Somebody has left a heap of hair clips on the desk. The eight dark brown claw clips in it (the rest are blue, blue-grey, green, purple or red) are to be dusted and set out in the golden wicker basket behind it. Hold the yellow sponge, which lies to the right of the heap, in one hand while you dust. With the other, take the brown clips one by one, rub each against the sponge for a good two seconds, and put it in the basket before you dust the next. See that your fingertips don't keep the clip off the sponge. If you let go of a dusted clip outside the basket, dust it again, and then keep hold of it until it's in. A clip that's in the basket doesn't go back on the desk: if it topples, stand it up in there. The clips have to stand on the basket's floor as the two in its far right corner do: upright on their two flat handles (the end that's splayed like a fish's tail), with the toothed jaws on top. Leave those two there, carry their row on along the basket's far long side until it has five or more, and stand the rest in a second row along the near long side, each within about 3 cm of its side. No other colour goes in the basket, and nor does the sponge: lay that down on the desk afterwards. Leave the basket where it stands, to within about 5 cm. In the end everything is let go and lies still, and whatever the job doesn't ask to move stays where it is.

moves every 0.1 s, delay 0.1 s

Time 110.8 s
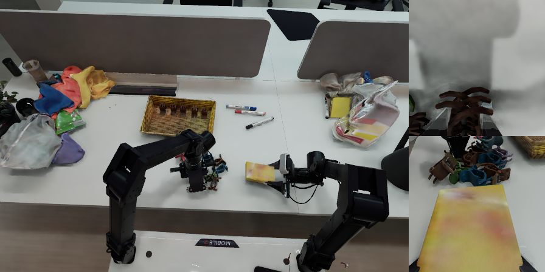C556 R555709349408534520521501598060 L489722352499600499402498482019

R503508500499500496490 L500500500500500500495
R503508500499501496490 L500500500500500500506
R503508499499501496490
R503507500499500496490 L500491500
R503507500499500496490 L500482500
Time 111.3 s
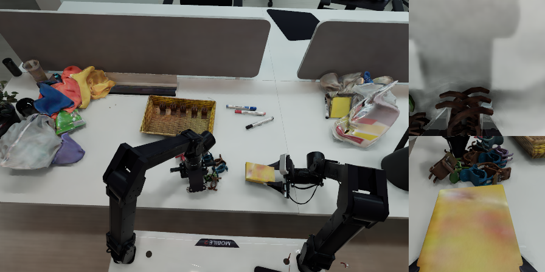C556 R555709349408534520522501598060 L489722352499600498402498482019

R503507500499500496490 L500473499
R503508499499500496490 L499468499
R503508499499501496490 L499465498
R503508500498501496490 L499464497
R503507500499500496490 L499472497
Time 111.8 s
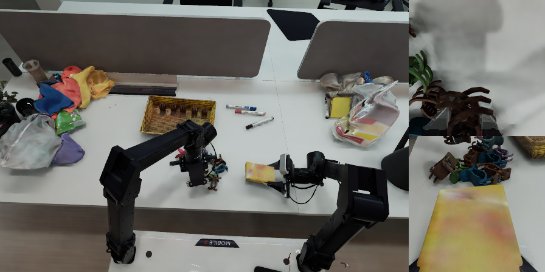C556 R555709349408534520522501598060 L490708353499600499401499483019

R503507500499500496490 L498481497
R503507500499500496490 L498491498
R503508500499500496490 L499495498
R503508500499501496490 L500497499
R503508500499501496490 L500498499
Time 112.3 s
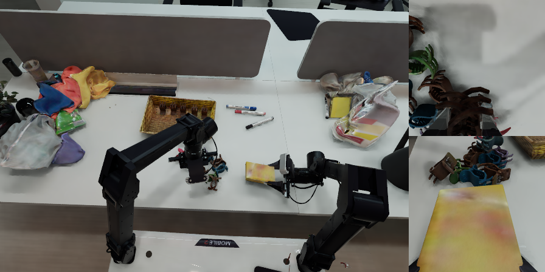C556 R555709349408534520521501598060 L490704352498600498401498483019

R503508500499500496490 L500498500
R503507500499500496490 L500498500
R503507500499500496490 L500498500
R503507500499500496490 L500497500
R503507500499501496490 L500498500
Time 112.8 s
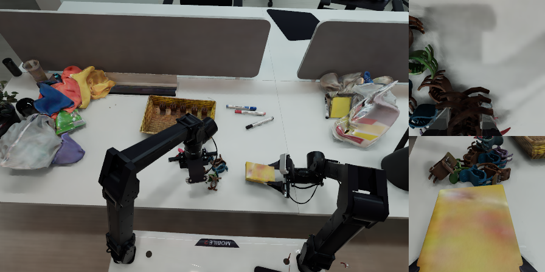C556 R555709349408534520521501598060 L490704352498600498401498483019

R503508500499501496490 L500498499
R503508500499500496490 L500498499
R503507500499500496490
R503507499499500496490
R503508499499500496490
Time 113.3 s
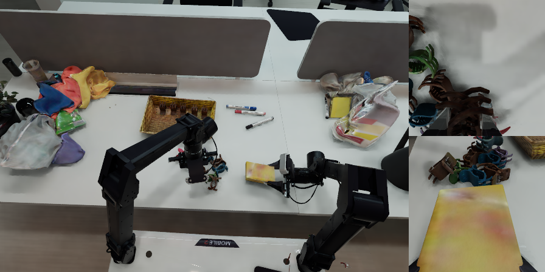C556 R555709349408534520521501598060 L490703352498600498402498483019

R503508500499500496490
R503508500498501496490
R503508500498501496490
R503508500499501496490 L518497501509487496500
R503507500499500496490 L536494502519474492500
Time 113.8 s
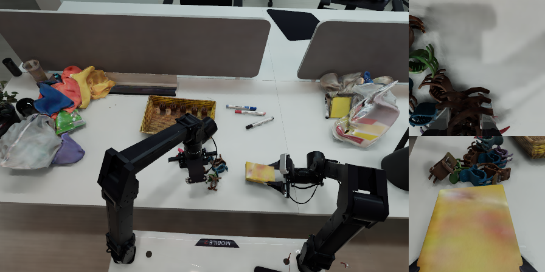C556 R555709349408534520522501598060 L491703351499600501402499478019

R503507499499500496490 L545492505525468487500
R503507500499500496490 L543492509527466484500
R503508500499500496490 L538492511527467480500
R503508500499500496490 L537491511528468477500
R503508499499500496490 L534490511527470474500
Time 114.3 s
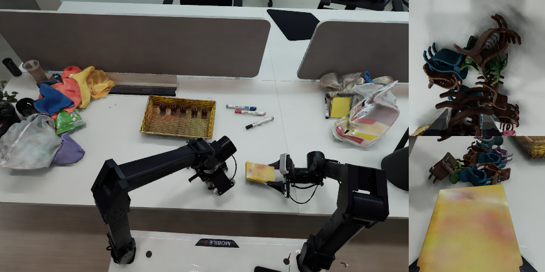C556 R555709349408534520521501598060 L509701350513590542425536445019

R503507499499501496490 L533489511526471471500
R503507500499501496490 L531488511524472468500
R503507500499501496490 L531486510522473465500
R503507500499500496490 L529485509520474461500
R503507500499500496490 L528487509517475459500
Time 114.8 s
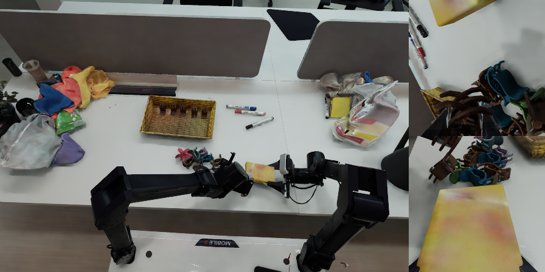C556 R555709349408534520522501598060 L522700352524565572469576442019

R503507500499500496490 L526488508514477456500
R503508500499500496490 L525487507512479454500
R503508500499500496490 L524486506510481452500
R503508500499501496490 L523486505508483451500
R503508500499501496490 L522487505506486449500
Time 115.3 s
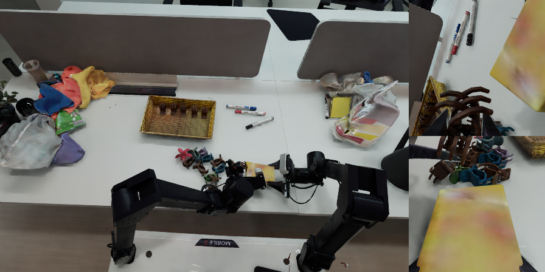C556 R555709349408534520521501598060 L535697353531531590545578458019

R503508500499500496490 L522488504505488448500
R503507500499500496490 L521488503503491448500
R503507500499500496490 L522486502502493447500
R503507500499500496490 L520493502501495451500
R503507500499500496490 L517502502500497456500
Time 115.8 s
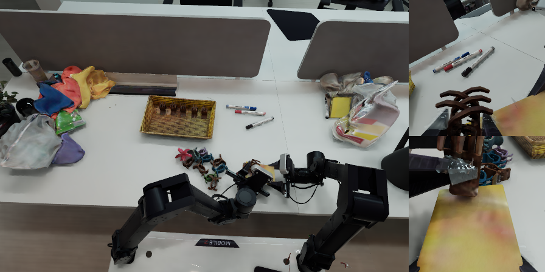C556 R555709349408534520521501598060 L546695353533506594591525467019

R503508500499501496490 L509510502500498472500
R503508499499501496490 L502513501501499486500
R503508500499500496490 L499510501501499494500
R503507500499500496490 L499508501501499496500
R503506500499500496490 L499505501
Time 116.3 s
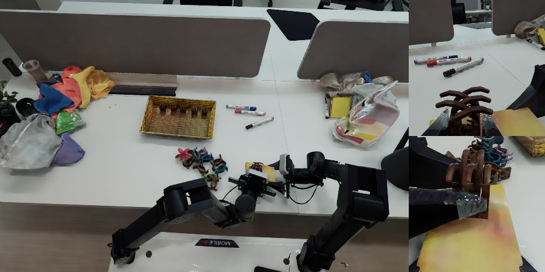C556 R555709349408534520521501598060 L549701353532499595595504468019

R502506500499501497490 L499505501
R502505500 L499504501
R502504500 L499503501
R502503500 L499502501500499500532
R502504500 L499502501500499500532
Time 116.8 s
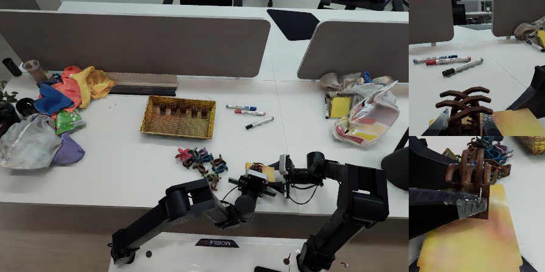C556 R555710349409535520522501598060 L549702353532499595595503468029

R502504500 L498502501500499500521
R502504500 L499501501
R501504500
R501504500
R501504500
R501504499 L497490492
R501504499 L495480484
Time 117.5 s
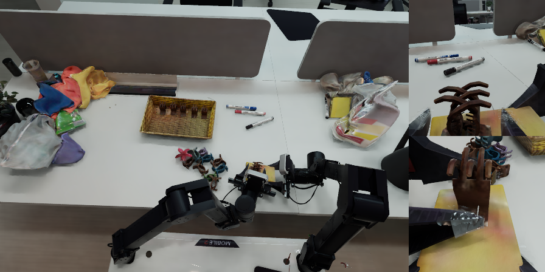C556 R555710349409535520522501598060 L548702353531499595595503469049

R501504500 L494475483500502510500
R501505500 L494476487499505521500
R501505499 L494487496498509533500
R502504500 L497496500497513539500
R502505499 L498502502495518540500
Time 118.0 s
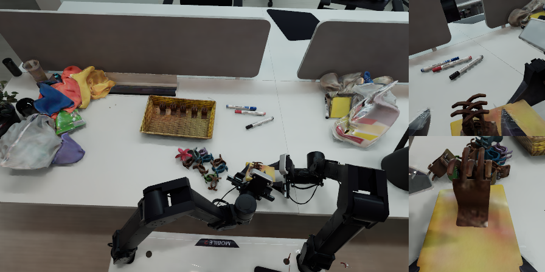C556 R555710349409535520522501598060 L547693348540512591585533458049

R502505500 L498504503493521538500
R502504500 L498504503491524533500
R502504500 L498504502488526530500
R502505500 L498503501485527525500
R502505500 L498503501483528522500
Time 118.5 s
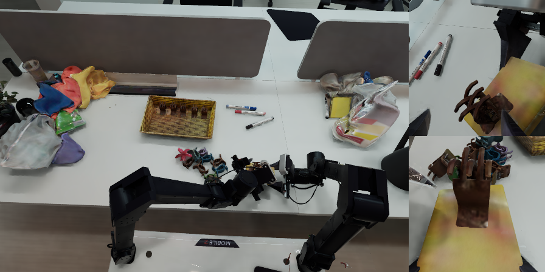C556 R555710349409535520522501598060 L545694350555550567539555427049

R502504500 L498503500480528518500
R502504500 L497503499477528515500
R502505500 L496505499475527513500
R502505500 L495507497473526513500
R502504500 L494505497474524511500
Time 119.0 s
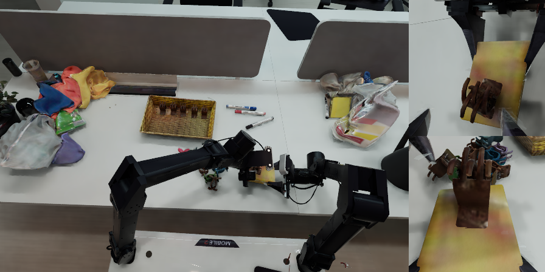C556 R555710349409535520522501598060 L545693352559577524498532405049

R502505500 L493504496474523510500
R502505500 L494504495480518507500
R502504500 L493504494486513505500
R502504500 L496501494493508503500
R502505500 L498499496497504501500
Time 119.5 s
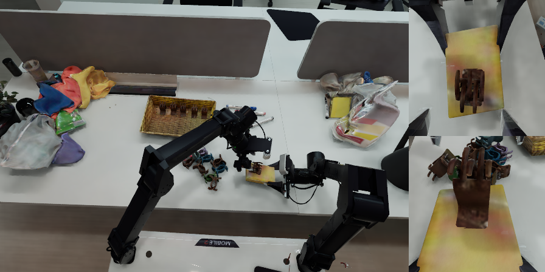C556 R555710349409535520522501598060 L543694353550585484471499404049

R502505500 L500499497
R502504500
R502504500
R502505500
R502505500
R502504500
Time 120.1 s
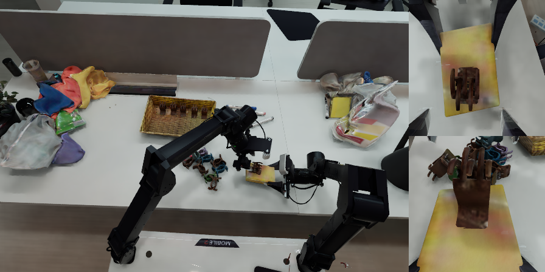C556 R555710349409535520522501598060 L543694353549585483470498405049

R502504500
R502505500
R502505500
R502504500
R502504500
R502505500 L507507500499500501500
R502505500 L515515499498501503500
R502504500 L515520497498501503500
